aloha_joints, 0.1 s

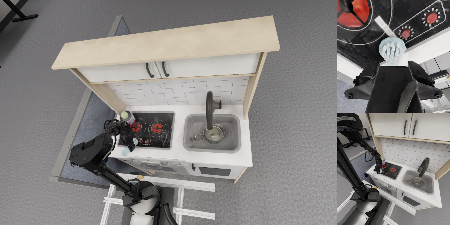R joints 27 15 35 26 49 45, 201 153 28, -26 18 -95, -57 -82 0, 47. Camera 5 -251 746, 44 28 -85, 15 -96 -24
[0.467, 0.261, 0.618, 0.447, 0.853, 0.787, 0.90]

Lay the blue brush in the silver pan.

[0.480, 0.279, 0.630, 0.458, 0.820, 0.779, 0.91]
